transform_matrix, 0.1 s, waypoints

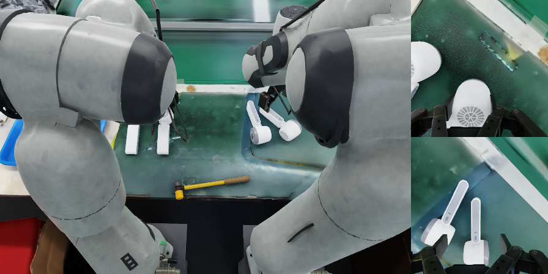R 457 -213 105, -3 -8 -100, 68 -73 4, 86. L 442 167 47, 7 -8 -99, 58 -81 11, 59. Camera -99 -5 907, 47 3 -88, 2 -100 -2
right matrix: 0.731 0.681 -0.026 0.457 0.678 -0.731 -0.077 -0.213 -0.071 0.039 -0.997 0.105; gripper: 0.086
left matrix: 0.815 0.575 0.070 0.442 0.579 -0.811 -0.080 0.167 0.011 0.106 -0.994 0.047; gripper: 0.059

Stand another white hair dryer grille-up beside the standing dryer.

right matrix: 0.735 0.677 -0.028 0.457 0.674 -0.735 -0.073 -0.213 -0.070 0.035 -0.997 0.105
left matrix: 0.818 0.570 0.073 0.447 0.574 -0.816 -0.066 0.173 0.022 0.096 -0.995 0.037; gripper: 0.019
